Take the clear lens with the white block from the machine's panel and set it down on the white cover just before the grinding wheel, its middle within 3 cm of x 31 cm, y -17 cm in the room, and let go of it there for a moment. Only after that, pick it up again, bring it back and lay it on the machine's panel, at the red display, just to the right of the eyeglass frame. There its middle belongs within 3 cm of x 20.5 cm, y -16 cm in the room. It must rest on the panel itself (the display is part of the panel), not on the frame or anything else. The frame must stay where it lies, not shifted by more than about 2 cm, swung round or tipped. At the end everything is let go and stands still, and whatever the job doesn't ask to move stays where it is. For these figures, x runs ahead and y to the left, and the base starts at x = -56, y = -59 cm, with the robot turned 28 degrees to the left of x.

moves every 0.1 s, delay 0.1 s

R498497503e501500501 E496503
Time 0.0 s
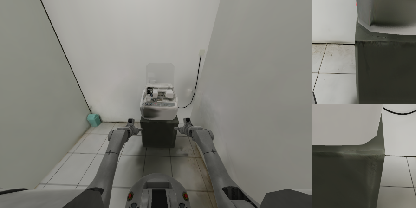C530 R561659409500564577600499502119e551601262 L450661407503565576600498498119e437601261 E500530

R490487510503498500500e502499504
R479472520506496501500e504499508
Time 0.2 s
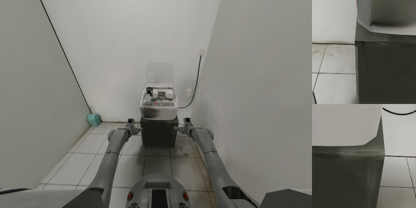C530 R560658409499563578600498502119e551601262 L450661407503565576600498498119e437601261 E500530

R469456529509494501500e507498513
R461441536511492501500e510496518
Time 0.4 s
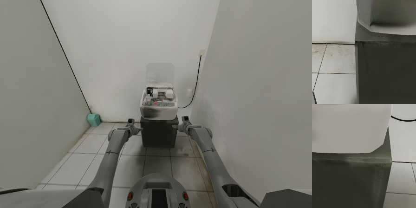C530 R554652413496560580600499506119e552601263 L450661407503565576600498498119e437601261 E500530

R452429538513491501500e512495522
R444420537515490502500e514493524
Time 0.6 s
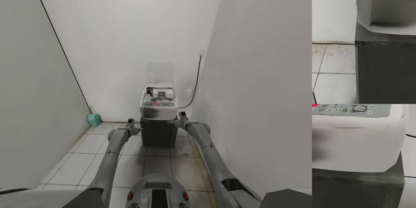C530 R545641420490554584599500512119e554600267 L450661407503565576600498498119e437601261 E500530

R438415532515488502500e517491527
R434415525514487501500e519489530
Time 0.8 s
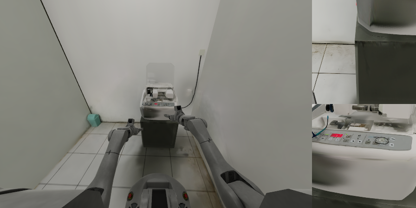C530 R532626426482545587598500520119e557599271 L450661407503565576600498498119e437601261 E500530

R431415517514487501500e521486531
R432421507513487501500e524484531
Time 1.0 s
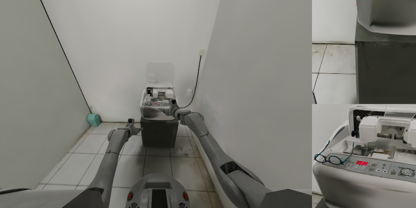C530 R516610430473537589596500530119e561597277 L450661407503565576600498498119e437601261 E500530

R435430498511487500500e526481531
R441442491509487499500e528478531
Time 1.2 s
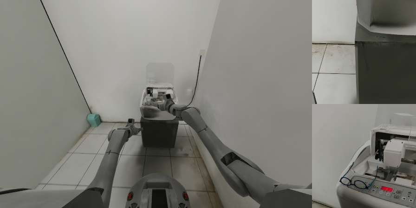C530 R501597429463531588592498539119e565593283 L450661407503565576600498498119e437601261 E500530

R449454485506488499500e530475530
R460469482503490498500e532472529
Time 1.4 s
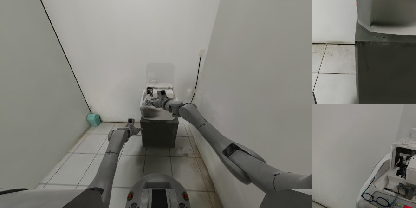C530 R488588426455527585588496548119e571589288 L450661407503565576600498498119e437601261 E500530

R474483482501492497500e533469526
R488495483498495496500e535467523
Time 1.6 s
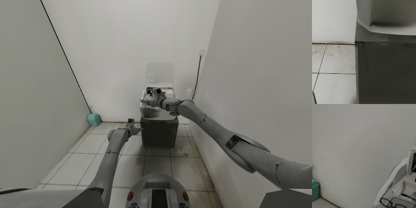C530 R479585421449528581584495554119e577584294 L450661407503565576600498498119e437601261 E500530

R503507486495498495500e535464520
R518514490493501494500e535463517
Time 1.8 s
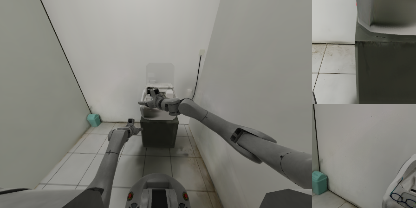C530 R476588416447533578581495558119e584578298 L450661407503565576600498498119e437601261 E500530

R534520495492504494500e535462512
R547524497491507494500e535462507
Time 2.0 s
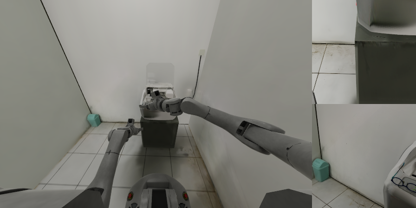C530 R480594412449541576582496558119e590571301 L450661407503565576600498498119e437601261 E500530

R559526499489511494500e534462503
R567525500489513495500e531464500
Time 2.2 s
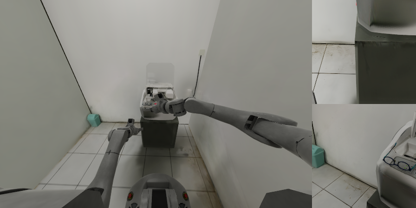C530 R489602410455550574585497553119e597564302 L450661407503565576600498498119e437601261 E500530

R572522499489515495500e530466496
R576521496489516496500e528468493
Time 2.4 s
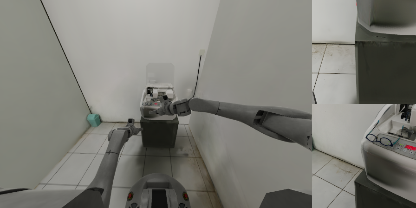C530 R503610408464559572589499545119e603557301 L450661407503565576600498498119e437601261 E500530

R576518493489517496500e526470490
R575516491489518497500e523473489
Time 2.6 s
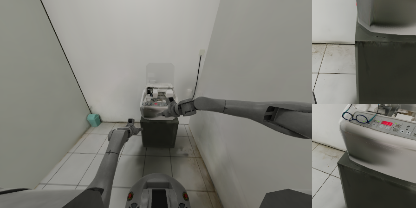C530 R518616406474567570594500535119e609551299 L450661407503565576600498498119e437601261 E500530

R569513488490517498500e520476487
R563510486492516498500e518480486
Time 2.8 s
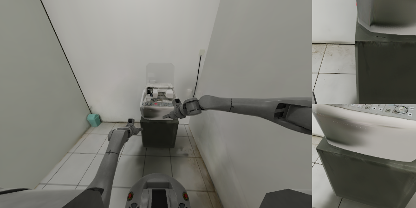C530 R533621402484573566597500523119e613546297 L450661407503565576600498498119e437601261 E500530

R554508485493514499500e515483487
R544506485493512500500e512487489
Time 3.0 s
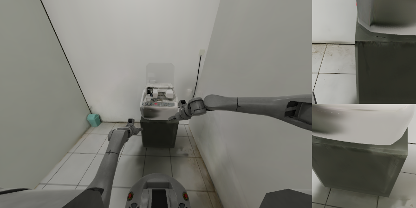C530 R545625398492578562599500512119e616543294 L450661407503565576600498498119e437601261 E500530

R536503488494510500500e509490491
R525503490496507499500e506493494
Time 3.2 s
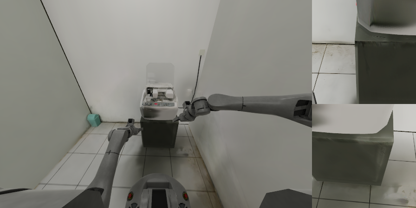C530 R553626395497581559600500505119e619540292 L450661407503565576600498498119e437601261 E500530

R514501494498505500500e503496496
R504499499e502498498
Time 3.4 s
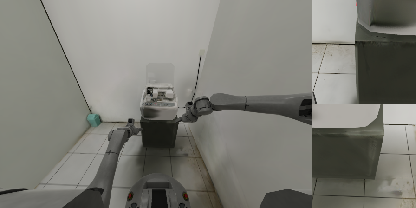C530 R558627393500583556600500500119e620539291 L450661407503565576600498498119e437601261 E500530

R501499500
hold
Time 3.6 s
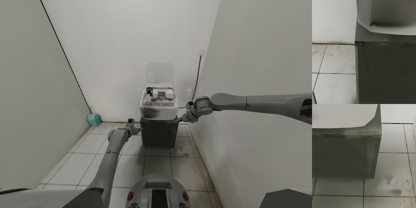C530 R558627393501583556600500499119e620539291 L450661407503565576600498498119e437601261 E500530

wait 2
B504502499
B509504499
B514506500
B517508500
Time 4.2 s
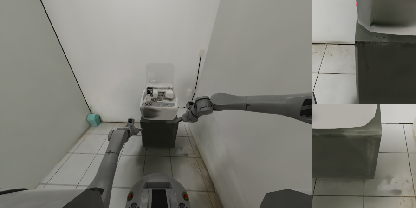C530 R560628397500583556600500500119e623540296 L452663410502565576600498499119e440603265 E500530

B519509500
B520509500
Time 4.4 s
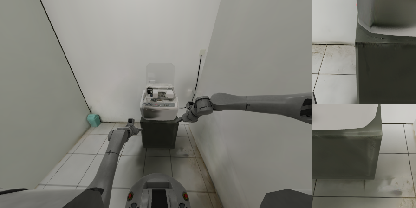C531 R559631390501583556600500498119e621543288 L452666404503565576600498498119e437606259 E500530

B520510500
B520510500
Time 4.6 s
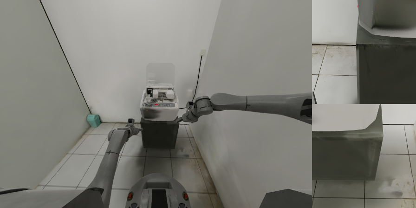C530 R559628393500583556600500499119e622540291 L451663405502565576600498499119e439602260 E500530

B520510500
B520510500
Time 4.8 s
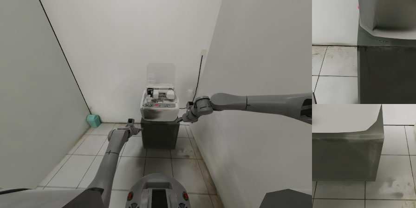C530 R559628393500583556600500499119e622540291 L451663405502565576600498499119e439602260 E500530

B520510500
B520510500
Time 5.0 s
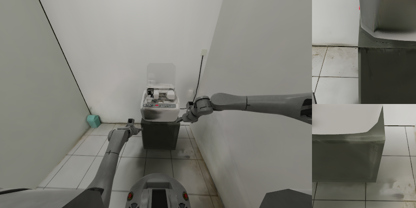C530 R561629397500583556600500499119e623541295 L452663410502565576600498499119e440603264 E500530

B520510500
B520510500
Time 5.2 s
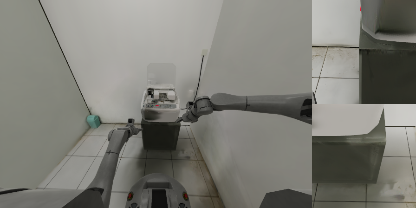C531 R557633394500583556600500499119e618545292 L449668407503565576600498498119e435608262 E500530

B520510500
B520510500
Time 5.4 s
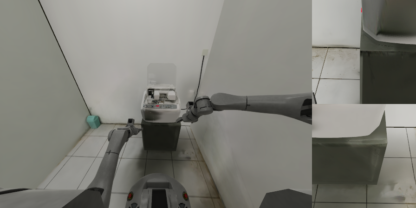C530 R560630395500583556600500499119e622542293 L452665409502565576600498498119e439605263 E500530

B520510500
B520510500
